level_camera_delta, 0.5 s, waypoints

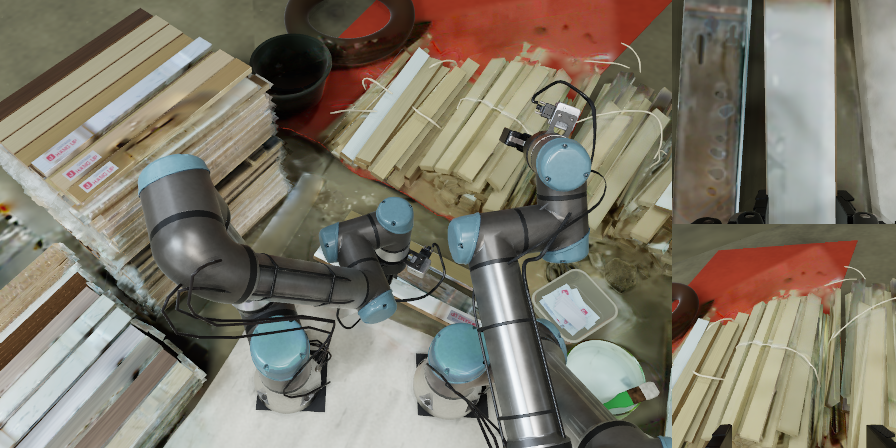R 373 972 801, 15 70 70, 92 15 -36, 88. L 97 1364 701, -1 100 0, -52 0 -86, 45. Camera 1418, -2 84 54, 100 2 0

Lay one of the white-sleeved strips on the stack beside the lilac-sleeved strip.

L514399575501438494460
